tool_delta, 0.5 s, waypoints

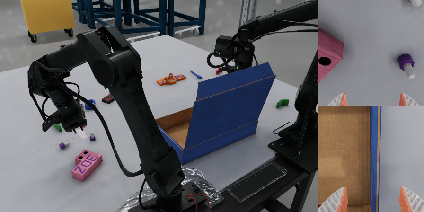R 288 514 931, 0 100 2, 85 -1 52, 45. L -247 543 759, 24 95 19, -31 -11 94, 44. Camera 625, 0 51 86, 100 0 0

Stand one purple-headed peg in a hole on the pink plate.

R500500500500500500501 L579515502488482448501
